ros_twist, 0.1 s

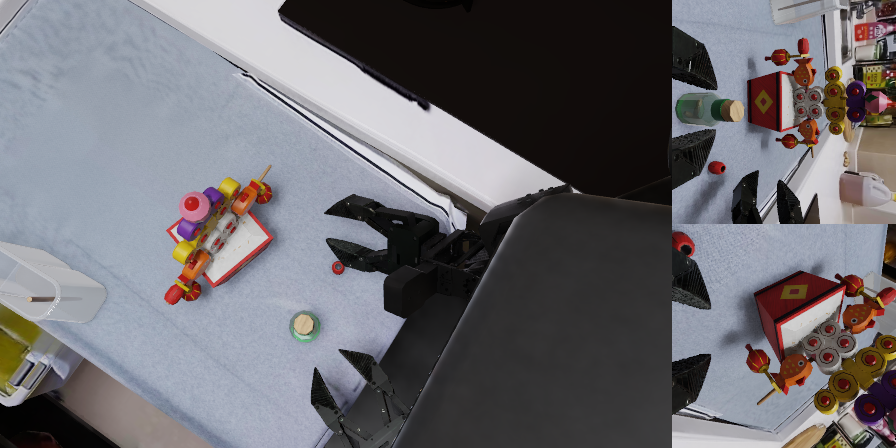R 288 -129 81, 85 15 -51, 48 -64 60, 42. L 179 35 107, 88 -32 -36, -34 -94 0, 38. Camera 176 27 926, 12 -19 -97, -84 -55 0

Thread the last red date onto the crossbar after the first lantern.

right_twist: {linear: {x: -0.114, y: 0.033, z: -0.060}, angular: {x: 0.80, y: 0.85, z: -0.46}}
right_gripper: {position: 0.042}
left_twist: {linear: {x: 0.000, y: 0.000, z: 0.000}, angular: {x: 0.00, y: 0.00, z: 0.00}}
left_gripper: {position: 0.039}
